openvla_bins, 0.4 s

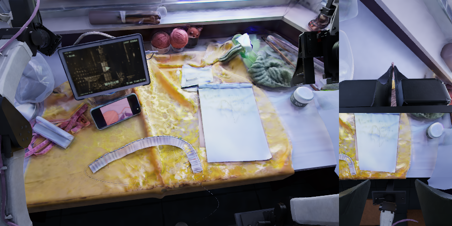R 326 -77 512, -9 -1 100, 99 -8 9, 87. L -408 -247 813, -25 -32 91, 63 -77 -9, 3. Camera 711, 2 -49 -87

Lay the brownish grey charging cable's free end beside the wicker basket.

128 128 128 128 128 128 255 130 130 135 126 129 133 0
